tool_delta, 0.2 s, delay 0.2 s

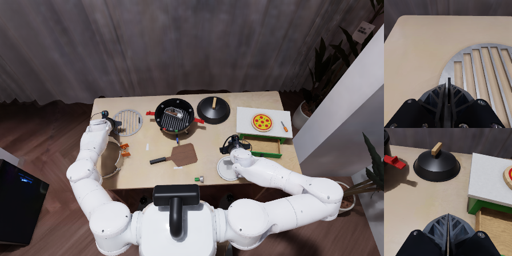R 198 1103 549, -6 66 75, 99 -6 13, 0. L -483 1205 732, -7 77 64, 100 0 10, 4. Camera 1224, -1 87 50, 100 1 0

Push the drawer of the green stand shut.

R420589464492495513500 L500500500500500500496
